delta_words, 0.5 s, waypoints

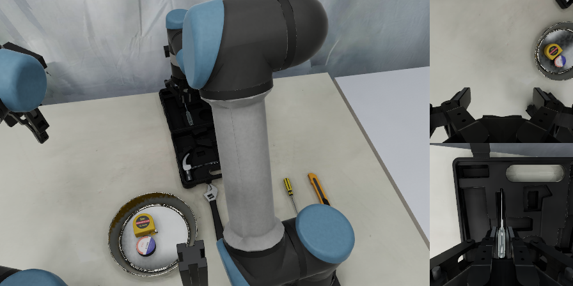R -93 800 806, 0 100 0, 96 1 27, 15. L -391 547 449, 0 100 -3, 87 -1 -49, 85. Camera 883, 0 80 61, 100 -1 0

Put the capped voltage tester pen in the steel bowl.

R down 46 near 4 tipaway 0 open 1
